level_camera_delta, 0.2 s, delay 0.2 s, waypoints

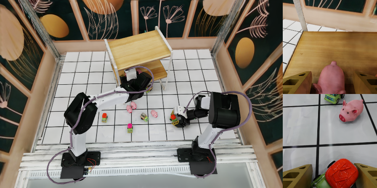R 184 948 389, -82 57 0, 1 0 100, 49. L -78 787 593, -33 35 88, 93 -1 35, 49. Camera 967, 0 86 51, 100 0 0

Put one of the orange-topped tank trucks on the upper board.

R501463499500522503494 L499497482501500501501
